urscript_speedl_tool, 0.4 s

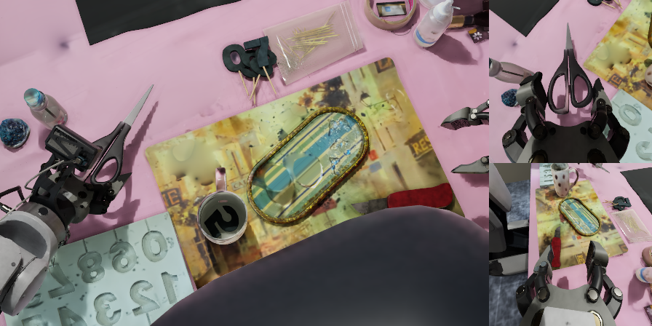R 306 878 218, -89 44 -14, -15 1 99, 65. L -225 933 209, 34 60 72, 86 11 -51, 83. Camera 1005, 0 98 22, 100 0 0

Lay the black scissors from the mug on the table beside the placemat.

speedl(in_tool([0.000, 0.000, 0.000, 0.00, 0.00, 0.00]), a=5) # right
rq_move(118) # right
speedl(in_tool([-0.044, -0.001, 0.041, 0.07, 0.09, -0.06]), a=5) # left
rq_move(166) # left
